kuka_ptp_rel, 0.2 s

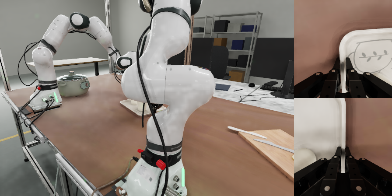R joints 33 25 10 -131 4 163 50, 396 -128 22, 3 16 -99, -21 -96 -16, 10. L joints -23 36 -12 -111 -5 149 -14, 511 152 20, -6 -18 -98, -24 -95 18, 11. Camera -379 -819 469, 68 66 -33, 70 -72 0

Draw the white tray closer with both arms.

R: PTP_REL {A1 0.15, A2 -0.47, A3 0.14, A4 -0.97, A5 0.14, A6 0.53, A7 0.17}
R: GRIP(0.1)
L: PTP_REL {A1 -0.26, A2 -0.35, A3 -0.11, A4 -0.92, A5 -0.05, A6 0.66, A7 -0.32}
L: GRIP(0.0)
